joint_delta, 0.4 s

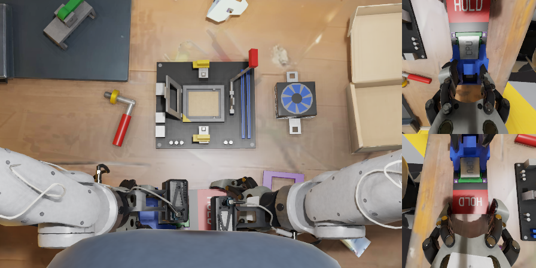R joints 7 -74 -76 -102 -20 8 -30, 220 -34 19, -7 77 -64, 100 9 0, 87. L joints -10 -61 58 -122 21 16 -19, 208 94 46, 3 -35 -93, -100 -9 0, 47. Camera 197 -6 1036, 16 1 -99, 6 -100 0

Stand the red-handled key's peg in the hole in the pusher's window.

R500500500500500500500460 L420548473430412521432501
